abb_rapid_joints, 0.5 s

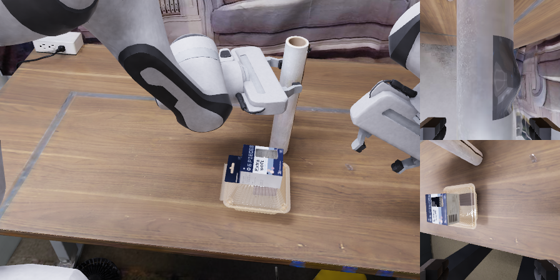R joints -15 -7 7 -148 34 126 14, 402 -244 207, -8 46 -88, -5 -89 -46, 76. L joints 11 37 -32 -112 -110 122 20, 608 -89 224, 30 -95 1, 95 30 0, 75. Camera -114 9 717, 71 7 -70, 10 -99 1
T_ROB_R: MoveAbsJ [-14.9,-7.4,6.7,-147.8,34.0,125.6,14.5], vmax, fine, tool0;
T_ROB_R: g_MoveTo 76.4;
T_ROB_L: MoveAbsJ [11.1,36.7,-31.9,-111.6,-109.8,122.1,20.4], vmax, fine, tool0;
T_ROB_L: g_MoveTo 75.4;

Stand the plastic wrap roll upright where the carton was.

T_ROB_R: g_MoveTo 78.0;
T_ROB_L: MoveAbsJ [11.6,36.7,-31.9,-111.7,-107.0,119.9,19.5], vmax, fine, tool0;
T_ROB_L: g_MoveTo 78.0;
